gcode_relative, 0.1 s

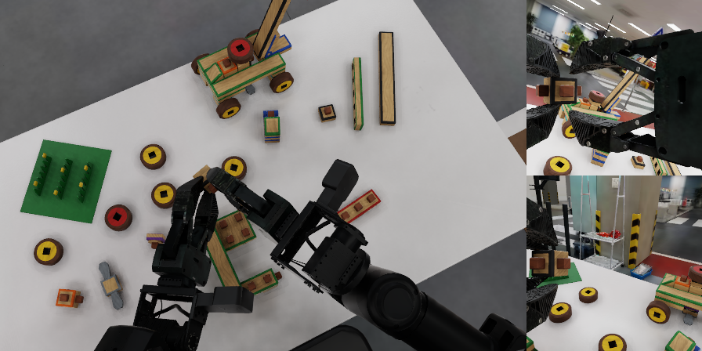R 486 -46 191, 82 39 -43, -35 -26 -90, 47. L 491 -24 184, 80 -58 -15, -36 -27 -90, 31. Camera 221 -8 1004, 28 -13 -95, -43 -90 0

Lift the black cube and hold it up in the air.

T1 G91 G1 X1.4 Y0.8 Z-0.2 A0.0 B0.0 C0.0 S47.8
T2 G91 G1 X0.0 Y0.0 Z0.0 A0.0 B0.0 C0.0 S0.0
